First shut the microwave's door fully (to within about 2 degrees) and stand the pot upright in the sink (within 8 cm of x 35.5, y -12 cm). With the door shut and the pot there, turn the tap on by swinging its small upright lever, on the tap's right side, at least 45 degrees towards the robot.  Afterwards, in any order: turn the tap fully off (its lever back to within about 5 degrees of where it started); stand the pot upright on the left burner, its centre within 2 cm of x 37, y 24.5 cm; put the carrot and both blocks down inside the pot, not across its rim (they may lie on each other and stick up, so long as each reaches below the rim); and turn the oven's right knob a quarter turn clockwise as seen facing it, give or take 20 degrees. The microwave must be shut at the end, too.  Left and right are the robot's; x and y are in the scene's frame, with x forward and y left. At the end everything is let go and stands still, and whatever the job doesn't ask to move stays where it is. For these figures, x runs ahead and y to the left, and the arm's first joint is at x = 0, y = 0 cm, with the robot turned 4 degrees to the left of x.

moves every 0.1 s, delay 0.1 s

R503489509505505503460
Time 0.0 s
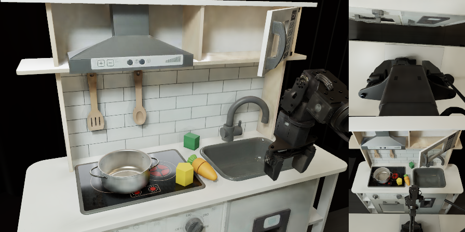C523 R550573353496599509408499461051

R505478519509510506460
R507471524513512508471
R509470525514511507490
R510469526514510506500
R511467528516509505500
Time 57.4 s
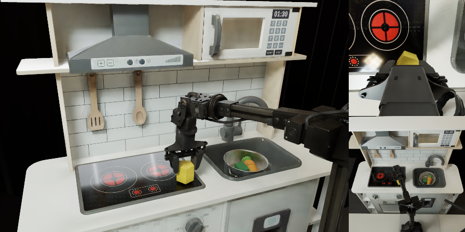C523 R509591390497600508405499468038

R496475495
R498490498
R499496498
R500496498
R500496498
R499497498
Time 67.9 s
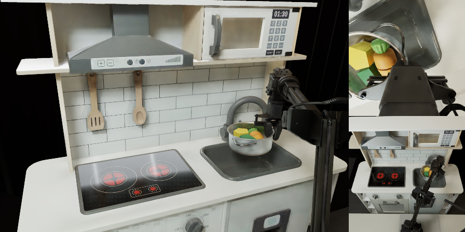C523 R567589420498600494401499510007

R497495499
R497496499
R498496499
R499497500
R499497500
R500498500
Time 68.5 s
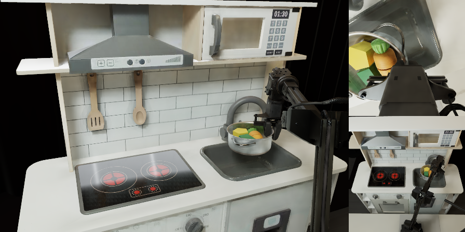C523 R566588420498600493400499510007

hold
hold
R486499495502500500493
R472498490
R462497488503499500493
R473499493503499500493
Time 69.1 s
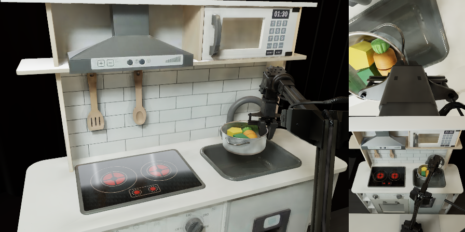C523 R558587416498600495400499510007

R475500493
R471502491502500500493
R466502490
R473501493502498500493
R474502493502497501493
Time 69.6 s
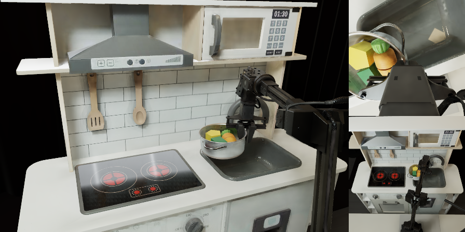C523 R544587412499600496400499507007

R470502491
R465502490502499500493
R472502493502498500493
R473505493501497500493
R470507492
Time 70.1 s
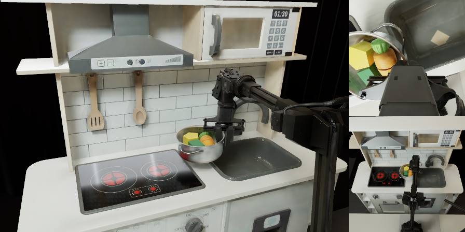C523 R530587407498600497400499506007

R465508490500499500493
R475506493
R475505494500498501493
R470504494501499502493
R464504492
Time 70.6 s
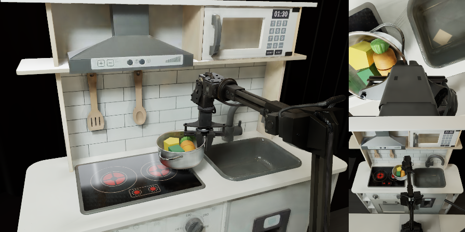C523 R518589403499600496400499506007

R472502495
R473503493
R469504491500500501493
R465504489
R472504491
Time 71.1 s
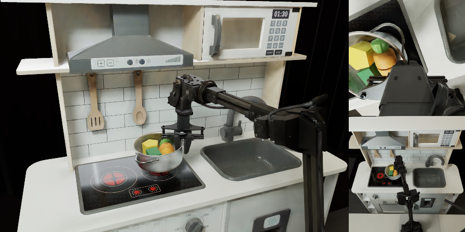C523 R503589399497600499400497505007

R472504491
R468504490499501501493
R467505490
R473505490
R479509493
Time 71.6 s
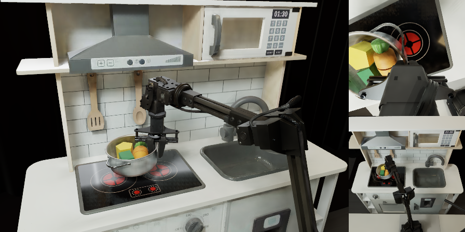C523 R489589394496600499400496503007

R482512495499501501493
R484512496
R485510495
R488509497
R489507498
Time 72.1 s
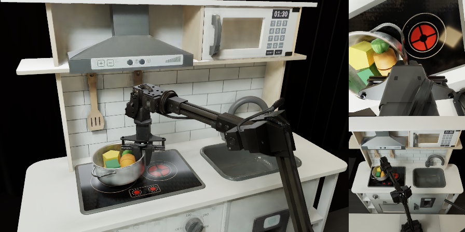C523 R484593391498600498400498504007

R490506500
R493507501
R496510501
R497510501
R498509500
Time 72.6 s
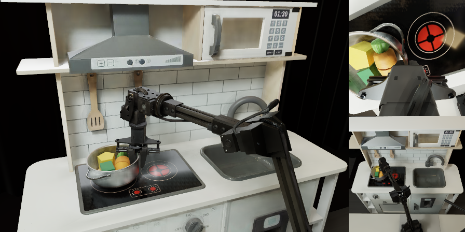C523 R481594392496600499400496504007

R498506500500502500514
R498504501500502501513
R498505501500501501510
R498504501
R498505500
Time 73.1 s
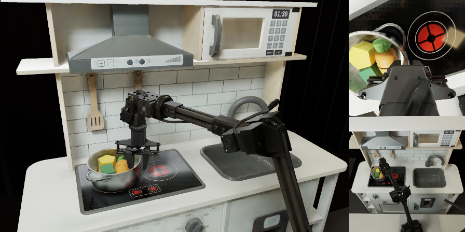C523 R481595392496600499400496505019

R499503500
R500503500
R499503500
hold
hold
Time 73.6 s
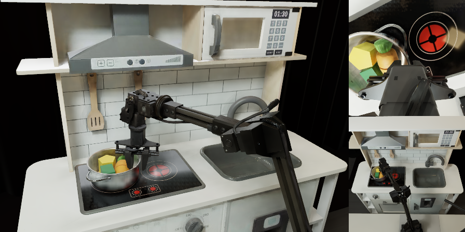C523 R481595392495600499400495506019

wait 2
R502479498500499501500
R504458497501498501500
R512468489506495506500
R520487482511492511500
R527498477512491512514
R528500476513492512514
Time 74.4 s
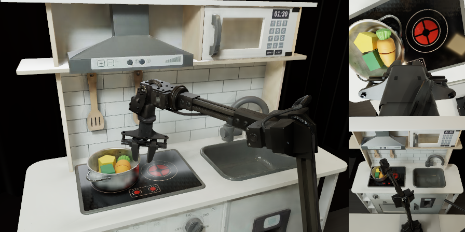C523 R487588386483598509402483496025

R520499483509495508508
R520500483509494508500
R523506480512493510500
R519503483509495507500
R519502483509494507500
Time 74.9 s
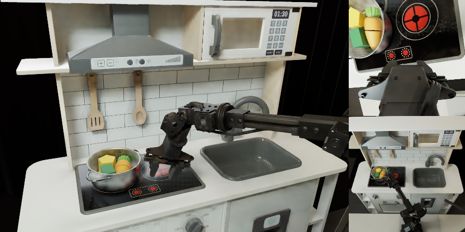C523 R497591377467592522406470484032

R522506480512493509500
R520504484509495507500
R519502484510496508500
R523507481512496511500
R518505485509496508500
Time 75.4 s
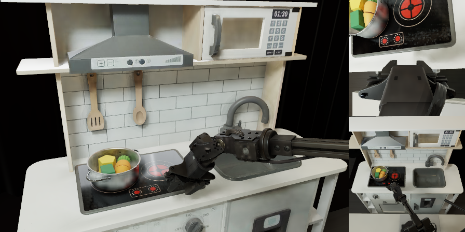C523 R507596368451580534413461469032

R515505490505502511500
R517511492504507515500
R517512493502510516500
R513511496500511515500
R508513498498511515500
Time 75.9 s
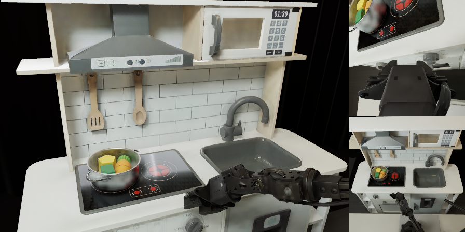C523 R512601363437565543423441475032

R506514498497512514500
R505517499496513512500
R503519498495512512500
R503519498495513510500
R503520499494515507500
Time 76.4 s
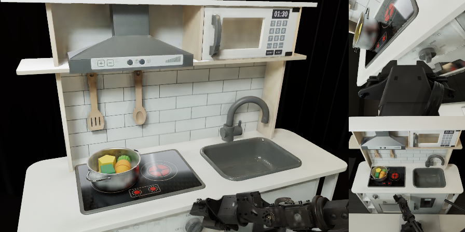C523 R514606364434549557440420498032

R503521500498514501500
R502520499501509496500
R501518498501506495500
R501513498500504496500
R500511499504504494500
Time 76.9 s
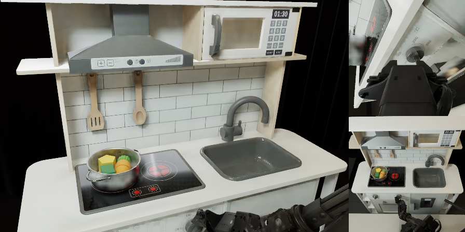C523 R515614365445548569442419510032

R499509501508505492500
R497511499507503490500
R498509499510502489500
R499507500514501487500
R498507499515499486500
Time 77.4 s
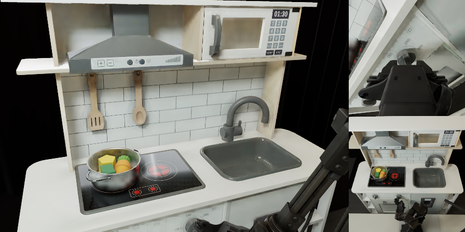C523 R517618367460542582431428503032

R497506499514497487500
R497505499508498492500
R498503499502499497500
R498501500
R498500500
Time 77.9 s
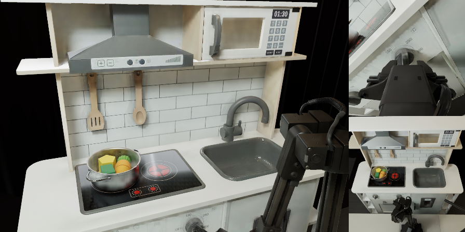C523 R516619367463536586423437493032

R498500500
R498500500
hold
R498501503506499497500
R497501507511499496500
R498505507507500498500
R499506507502500501500
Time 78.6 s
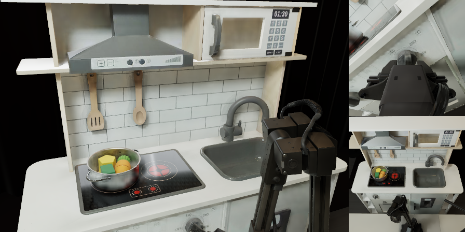C523 R515619368462527588422439485032

R499505507500501503500
R499504508500502504500
R498503507501501504500
R500502504500501502495
R501502502500501500495
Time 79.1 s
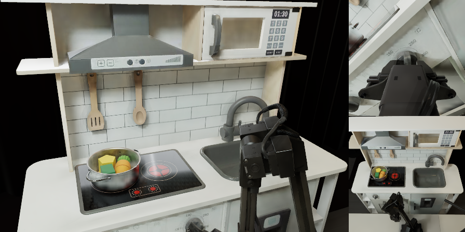C523 R514621371461524589425435485031

R500500501500501500490
R501500501500501500490
R500500500499500500490
R500500500499500501490
R501501501500501500491
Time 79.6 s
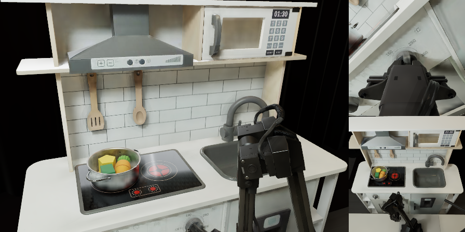C523 R514621371461524589425435485014

R501501501500501500493
R500500500500500500494
R500500500500500500495
R500500500500500500495
R500500500494504517505
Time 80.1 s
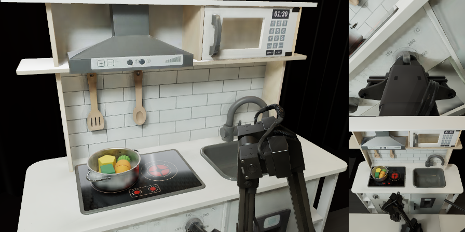C523 R514621371461524589425435485012

R500500500487508533500
R500500500485510538500
R500500500485510538500
R500500500486509537500
R500500500486509537500
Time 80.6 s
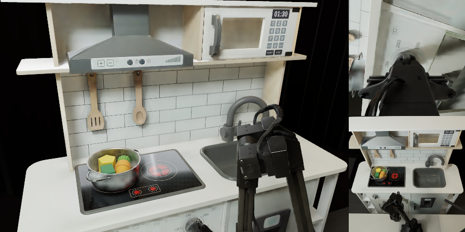C523 R514620371462521590484403516013

R501500500486509538500
R501500500486510538500
R500500500486509536500
R500500500486509536500
R500500500491505521500
